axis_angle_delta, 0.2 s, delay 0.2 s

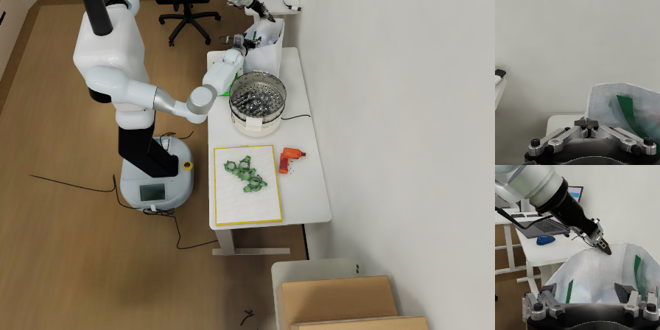R 604 310 316, 41 87 -26, 90 -43 0, 80. L 730 433 301, 73 1 -68, -1 -100 -4, 3. Camera 469 -1011 1415, 4 45 -89, 100 -8 0

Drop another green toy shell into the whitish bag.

right position: 0.1 0.0 0.0; gripper: 8.6
left position: 0.0 0.0 0.0; rotation: -0.37 0.66 -0.65 0.1; gripper: 0.0
